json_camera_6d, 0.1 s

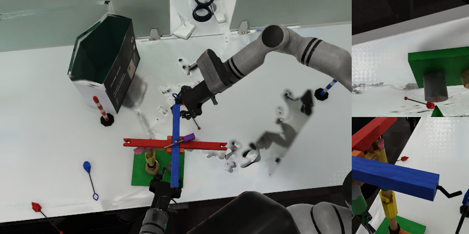R 5 -17 886, -69 49 54, -36 -87 33, 21. L -17 165 915, 21 -61 76, -97 -23 8, 34. Camera 1017, 0 -36 -93
{"right": {"position": [0.005, -0.017, 0.886], "rotation": [-0.632, -0.029, -0.775, -0.363, -0.872, 0.328], "gripper": 0.021}, "left": {"position": [-0.017, 0.165, 0.915], "rotation": [-0.126, 0.759, 0.639, -0.969, -0.232, 0.085], "gripper": 0.034}}

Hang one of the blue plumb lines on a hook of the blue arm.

{"right": {"position": [0.006, -0.010, 0.885], "rotation": [-0.637, -0.024, -0.771, -0.363, -0.872, 0.328], "gripper": 0.000}, "left": {"position": [-0.017, 0.165, 0.916], "rotation": [-0.126, 0.759, 0.639, -0.969, -0.232, 0.084], "gripper": 0.034}}
